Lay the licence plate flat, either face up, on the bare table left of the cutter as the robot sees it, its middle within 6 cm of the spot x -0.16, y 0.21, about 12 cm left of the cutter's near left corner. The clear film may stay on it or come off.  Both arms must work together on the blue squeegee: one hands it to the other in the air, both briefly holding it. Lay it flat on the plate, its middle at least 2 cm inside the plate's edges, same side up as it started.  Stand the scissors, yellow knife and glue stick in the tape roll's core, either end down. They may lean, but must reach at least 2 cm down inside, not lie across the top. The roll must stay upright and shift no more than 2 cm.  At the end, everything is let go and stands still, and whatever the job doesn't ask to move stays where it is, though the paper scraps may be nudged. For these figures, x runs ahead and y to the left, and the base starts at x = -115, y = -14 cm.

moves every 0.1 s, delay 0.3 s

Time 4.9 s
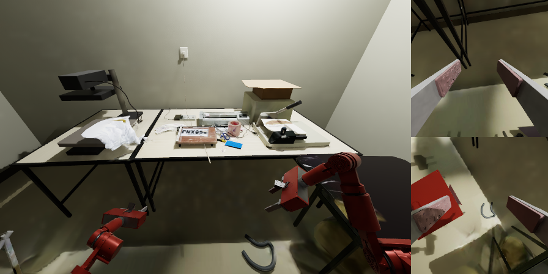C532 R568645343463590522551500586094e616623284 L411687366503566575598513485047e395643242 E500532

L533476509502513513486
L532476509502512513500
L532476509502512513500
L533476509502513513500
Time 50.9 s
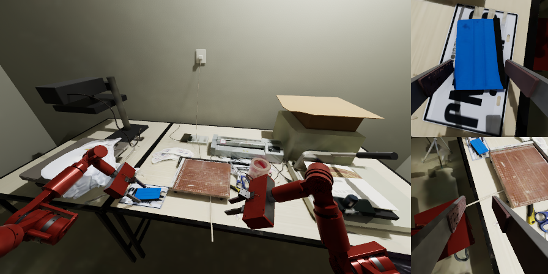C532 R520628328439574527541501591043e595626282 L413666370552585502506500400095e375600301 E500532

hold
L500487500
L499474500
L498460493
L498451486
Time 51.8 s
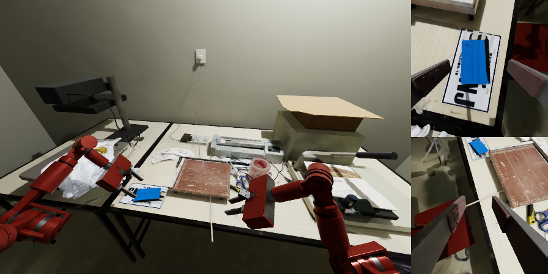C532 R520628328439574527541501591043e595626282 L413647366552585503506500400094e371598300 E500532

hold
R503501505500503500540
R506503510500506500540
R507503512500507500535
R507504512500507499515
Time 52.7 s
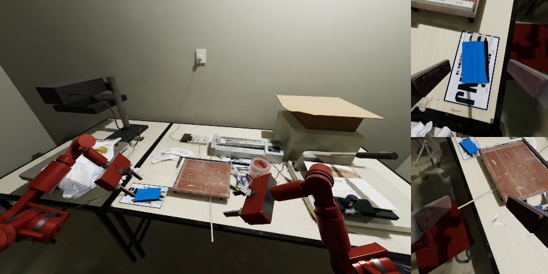C532 R523630334442574534551501586093e596627281 L413647366552585503506500400094e370598300 E500532

R507504512500507500500
R507504512500507500500
R507504511500507500500
R505503508500505500500
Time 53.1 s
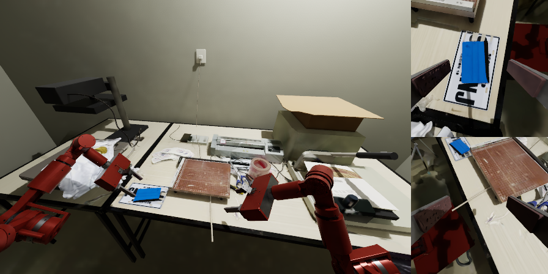C532 R526631338445574539558500581093e596627280 L413647366552585503506500400094e370598300 E500532

R505503508500505500500
R506504511500507500500
R507505512500507500500
R507505512500507500500
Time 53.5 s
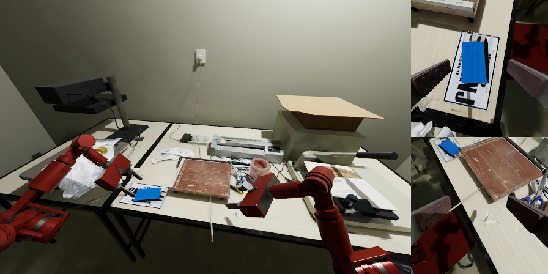C532 R528632342449574544565500576093e596628279 L413647366552585503506500400094e370598300 E500532

R507504512500507500500
R505503508500505499500
R505503508500505500500
R506504511500506500500
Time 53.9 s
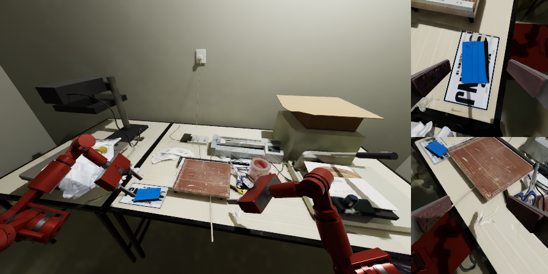C532 R532635348454574549573500568093e596628278 L413647366552585503506500400094e370598300 E500532

R506505511500507500500
R506505511500507500500
R507505511500506500500
R505503509500505500500
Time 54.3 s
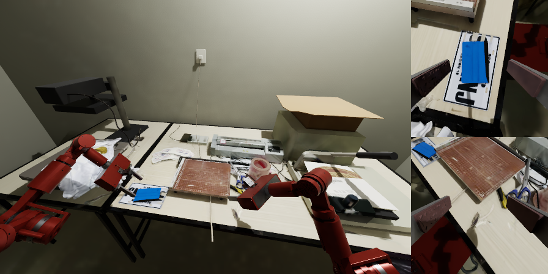C532 R534636352459574553579500561093e596629278 L413647366552585503506500400094e370598300 E500532

R505504509500505500500
R506505510500506500500
R506505511500507500500
R506505511500507500500
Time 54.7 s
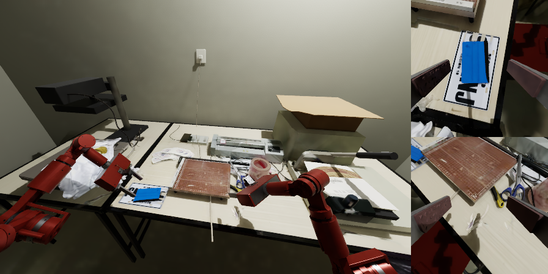C532 R537638356464574556584500555093e595629277 L413647366552585503506500400094e370598300 E500532

R506505511500507500500
R504504508500505500500
R505504508500505500500
R506505510500506500500
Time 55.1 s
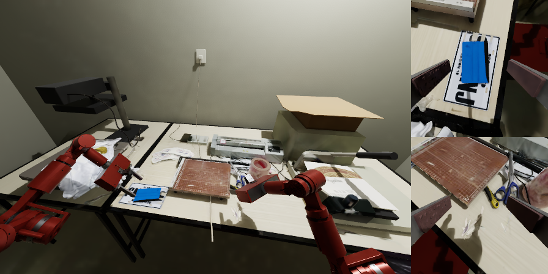C532 R539641361470574560589500545093e594629277 L413647366552585503506500400094e370598300 E500532

R506506511500507500500
R506506511500507500500
R506506511500507500500
R504504508500505500500
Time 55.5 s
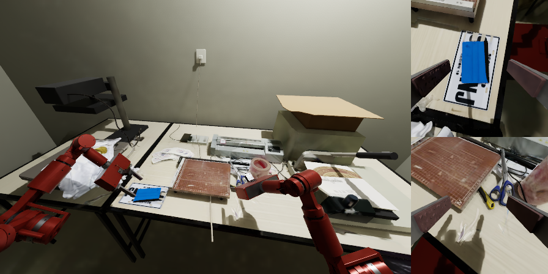C532 R542643365475574562593500537093e593629277 L413647366552585503506500400094e370598300 E500532

R504504508500505500500
R506506510500506500500
R506506511500506499500
R506506511500507499500
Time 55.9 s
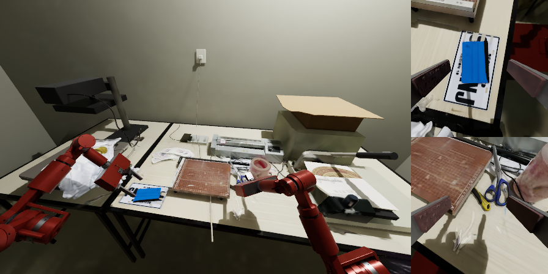C532 R544646368481575564596500529093e591629277 L413647366552585503506500400094e370598300 E500532

R506506511500507500500
R504504508500505500500
R504505508500505500500
R505506509500506500500
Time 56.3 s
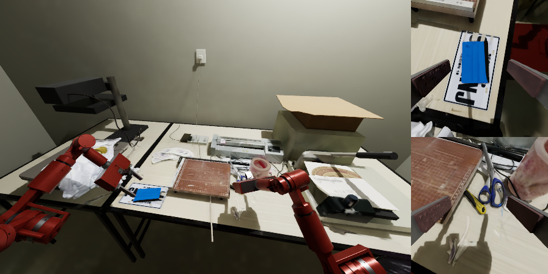C532 R547649373488575565598499519093e589629278 L413647366552585503506500400094e370598300 E500532

R505506510500506500500
R504506509501506500500
R504505508501505500500
R504505507500504500500
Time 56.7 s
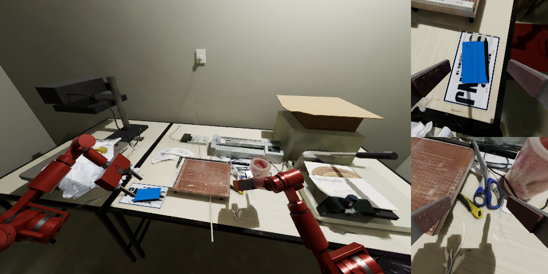C532 R549651377493575566599499511093e587628278 L413647366552585503506500400094e370598300 E500532

R503503505500504500500
R503503505500504500500
R503504505500503500500
R502503505500503500500
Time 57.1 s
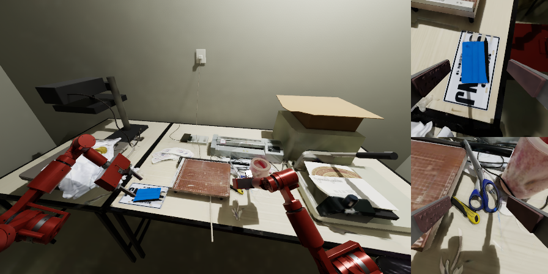C532 R551653380498575567600499504093e585627279 L413647366552585503506500400094e370598300 E500532

R502503505500503500500
R502502504500503500500
R502502503
R501502503500502500500
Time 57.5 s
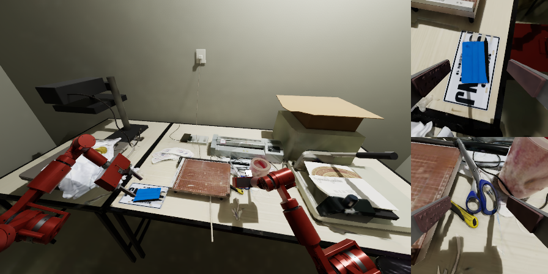C532 R552655382501575567600499499093e584627280 L413647366552585503506500400094e370598300 E500532

R502502503
R502502503500502500500
R501502503500503500500
R501502504
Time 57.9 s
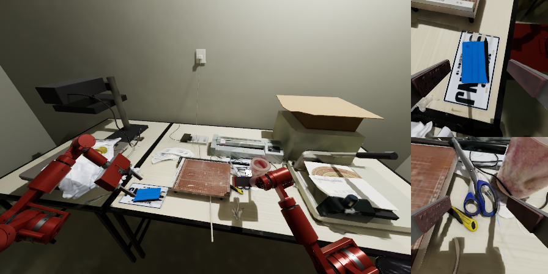C532 R552656383503575566600499496093e583626281 L413647366552585503506500400094e370598300 E500532

R502502504500502500500
R502502503
R501502503500502500500
R501502503500503500500
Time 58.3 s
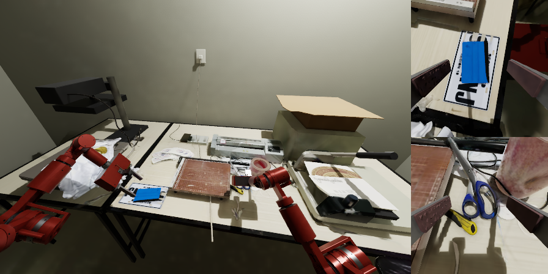C532 R553657385506575566600499492093e582626281 L413647366552585503506500400094e370598300 E500532

R501501502e504498504
Re506499503
hold
hold
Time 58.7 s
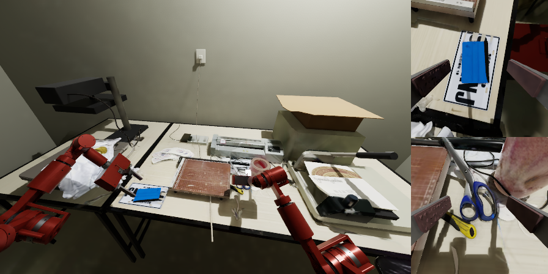C532 R553658386508575566599499490093e582625282 L413647366552585503506500400094e370598300 E500532

hold
R500509502e501501498
R501527504e502504494
R501530503e502505493
R501515500e502503496
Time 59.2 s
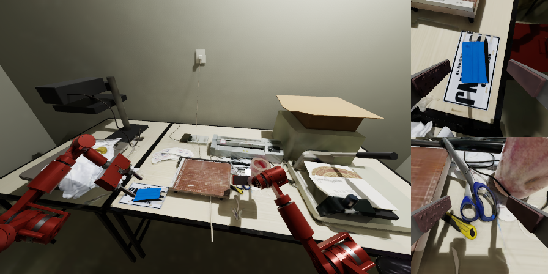C532 R554659386508574566599499490093e583625282 L413647366552585503506500400094e370598300 E500532

R500503500
hold
hold
hold
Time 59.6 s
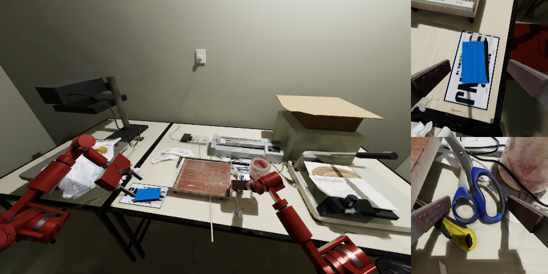C532 R554667387508575566599499490093e583626281 L413647366552585503506500400094e370598300 E500532

R500500500500500500460
R500500500500500500460
R500500500500500500460
R500499500500500500460
R500500500500500500460
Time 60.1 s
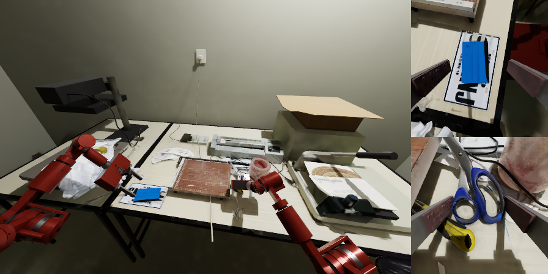C532 R554667387508575566599499489080e583626281 L413647366552585503506500400094e370598300 E500532

R500491499
R500481497
R501466499503499506490
R502455501506498512490
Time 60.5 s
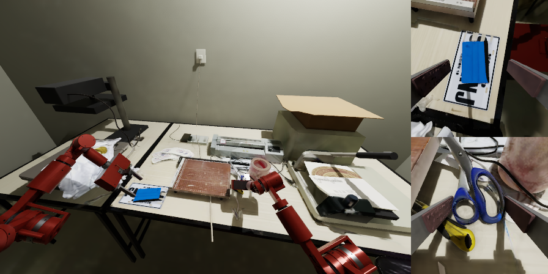C532 R554666386508575566599499489080e584626281 L413647366552585503506500400094e370598300 E500532

R505451503507498514490
R507452503506498513490
R510453504506499513490
R512452505507499513490
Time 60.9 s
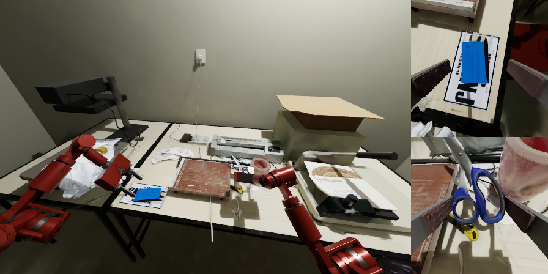C532 R554648387496570571599514492080e587626281 L413647366552585503506500400094e370598300 E500532

R515452507507498513490
R518453508507498513490
R522456509507498513490
R524458510506498513490
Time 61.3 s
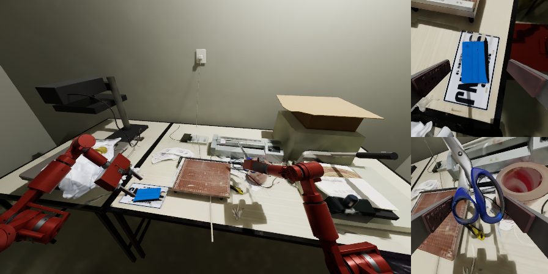C532 R559629389481561577594534497080e594625282 L413647366552585503506500400094e370598300 E500532

R526459511506498513490
R528461512507498513490
R531463513507499513490
R533465514506499513490
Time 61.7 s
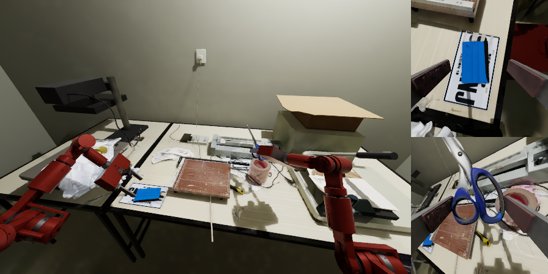C532 R569610393467548581585552504080e601623285 L413647366552585503506500400094e370598300 E500532

R519481508494507527490
R506494502482516541490
R498500499479517544490
R499499500479518544490
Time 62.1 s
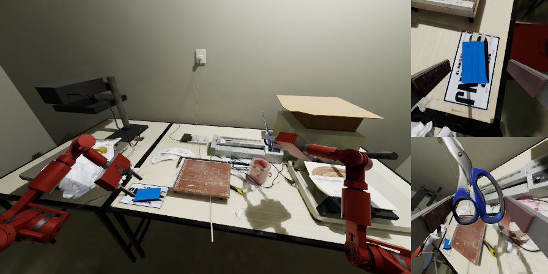C532 R581597398459535585567574502080e604620288 L413647366552585503505500400094e370598300 E500532

R499500500478518544490
R499499500478517545490
R499499500479517545490
R499499500479518544490
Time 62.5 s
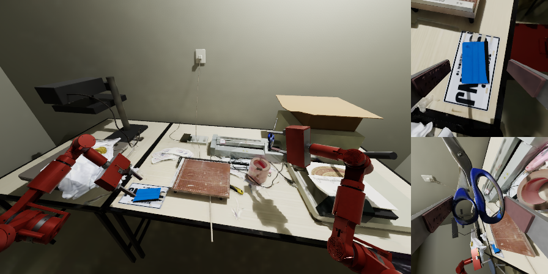C532 R580597398459535584501592462080e593618290 L413647366552585503506500400094e370598300 E500532

R499499500478518544490
R498499500478517544490
R499499500479517544490
R499499500479518545490e486491503
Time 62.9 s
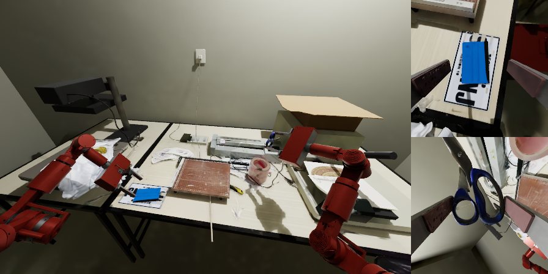C532 R580597398459535584434552446080e581614293 L413647366552585503506500400094e370598299 E500532

R499499500478518545490e490493502
R500499500479517544490
R499498500488509525490
R498499500497502505490e500500500
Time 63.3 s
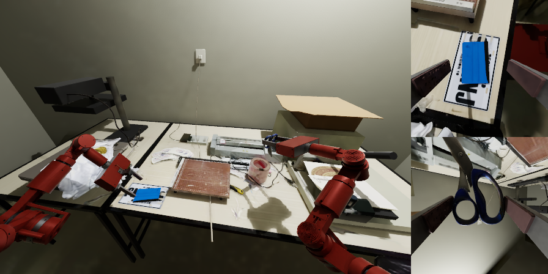C532 R580597398459535584409479464080e573609295 L413647366552585503506500400094e370598299 E500532

Re503503498
hold
hold
hold
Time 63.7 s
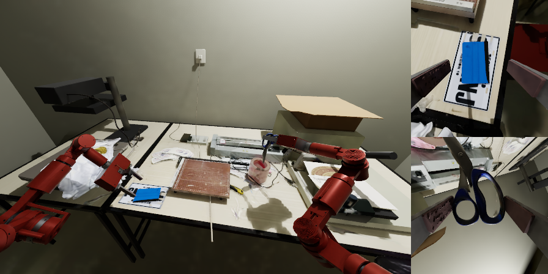C532 R579596398458534584413457475080e570607296 L413647366552585503506500400094e370598299 E500532

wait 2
R500506505499500500490e501500500
R498523515495501499490e501500500
R495542525491503498490e501499501
R492554529489503497490e501499501
R489557526489502496490e501498502
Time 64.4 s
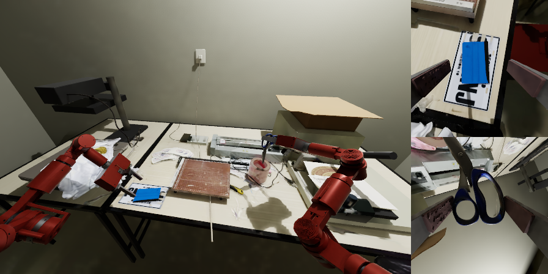C532 R579601401459537583413456477080e571607296 L413647366552585503506500400094e370598299 E500532

R489548520492502495490e501498501
R492530511495501497490e500499501
R497512504e501499501
R499502501
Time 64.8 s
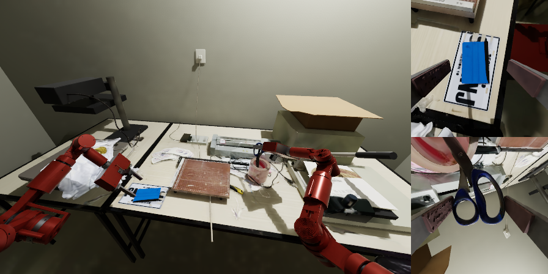C532 R575624412465552578410459487080e571607296 L413647366552585503506500400094e370598299 E500532

hold
hold
hold
R501499500500500500514
